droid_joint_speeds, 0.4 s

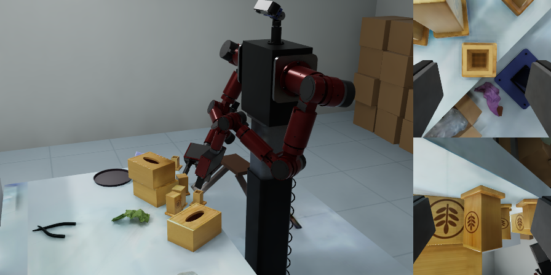R joints 118 -86 4 80 -20 -42 63, 365 -20 52, 61 55 -57, -67 74 0, 70. L joints -101 -96 145 -110 -3 102 -12, 389 171 106, 24 -24 -94, -71 -70 0, 59. Camera 940 1743 901, -32 -88 -34, -94 34 0

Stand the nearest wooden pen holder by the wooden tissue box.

[0.00, 0.00, 0.00, 0.00, 0.00, 0.00, 0.00, 0.11, 0.00, 0.02, -0.01, 0.00, -0.02, 0.00, 0.01, 0.27]
